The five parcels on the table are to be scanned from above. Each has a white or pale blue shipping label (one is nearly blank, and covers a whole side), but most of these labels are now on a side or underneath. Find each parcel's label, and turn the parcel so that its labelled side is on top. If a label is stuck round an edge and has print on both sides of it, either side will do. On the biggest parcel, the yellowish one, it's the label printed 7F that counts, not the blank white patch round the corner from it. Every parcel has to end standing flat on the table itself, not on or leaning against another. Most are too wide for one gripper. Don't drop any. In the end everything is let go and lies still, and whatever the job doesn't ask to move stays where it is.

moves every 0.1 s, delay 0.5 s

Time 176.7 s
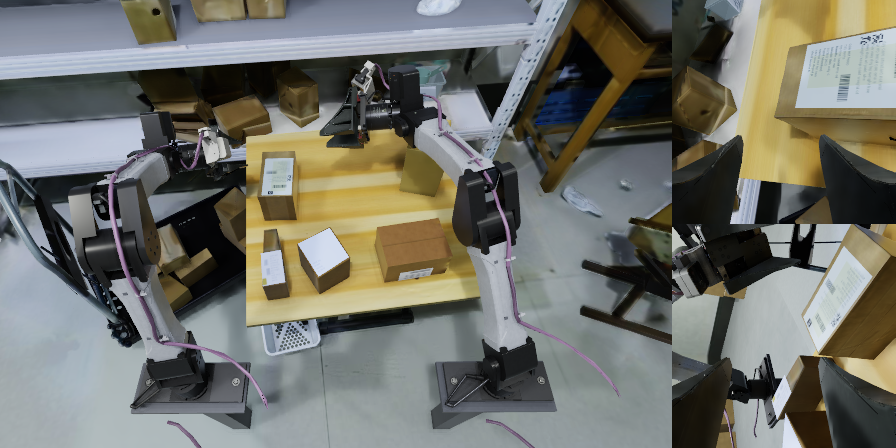C557 R495654414403520511522593530061 L446668417588525540521554419046

R582478495478522506500 L572499523479491488488
R582482495479524507500 L572500522479490487489
R582486495479525507500 L573501522479489486500
R579496496477525508500 L574501521480488484494
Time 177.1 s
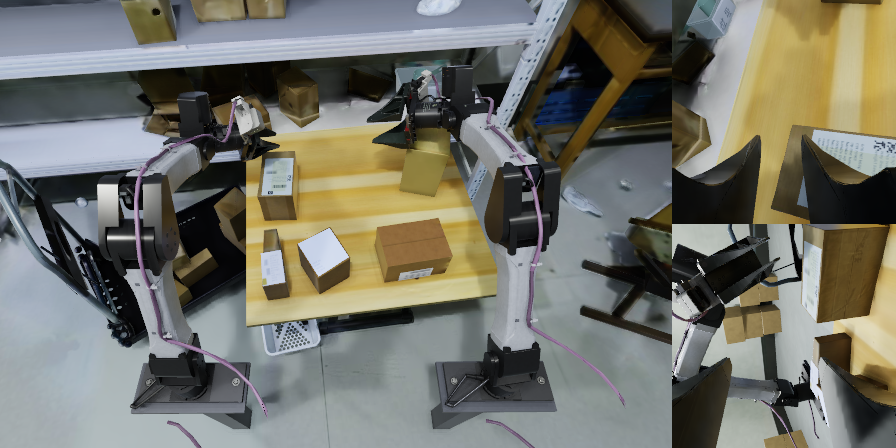C557 R519655419406525525525597496061 L464666423590522537526538412025

R576505499476526509500 L575502521480487482500
R565521503476524509500 L574505519480487481500
R555534507476522509500 L572508518481486481500
R538542509478517508500 L562508516484487483500
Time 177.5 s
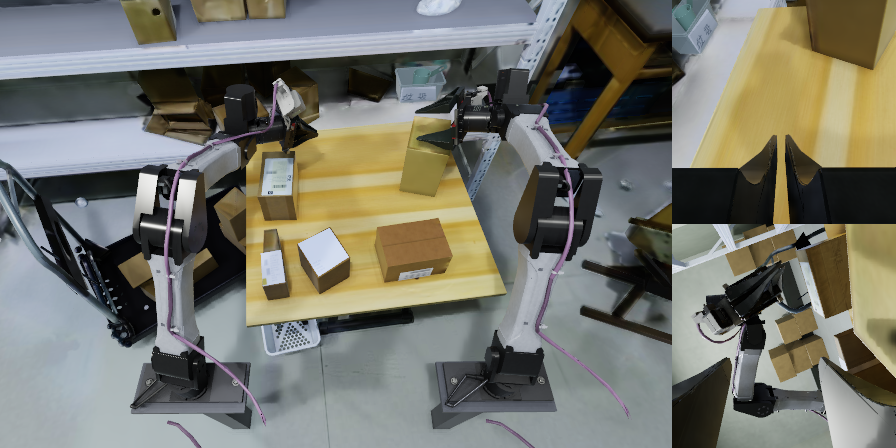C557 R549654421415530542513591461061 L491667430591516537535517408001

R527551510479514508500 L554507514487488484500
R518547508484510506500 L541502512491490487500
R514537506488508504500 L533499509495492489500
R511521502493506502500 L521496506498495493500
